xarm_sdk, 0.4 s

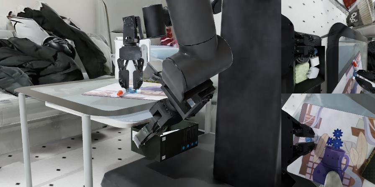R 289 3 17, 2 -2 -100, -76 -65 0, 18. L 22 199 -78, 67 0 -74, 0 -100 0, 2. Camera -510 720 198, 71 -68 -18, -69 -72 0
right.set_servo_cartesian([288.8, 3.3, 16.9, 180.0, -1.5, -49.3])
right.set_gripper_position(181)
left.set_servo_cartesian([22.0, 199.0, -77.8, 179.9, -42.2, 0.2])
left.set_gripper_position(18)

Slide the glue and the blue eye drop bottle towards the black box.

right.set_servo_cartesian([265.7, 55.7, 16.9, 180.0, -2.0, -26.4])
right.set_gripper_position(184)
left.set_servo_cartesian([22.1, 198.7, -77.9, 180.0, -42.2, 0.1])
left.set_gripper_position(0)
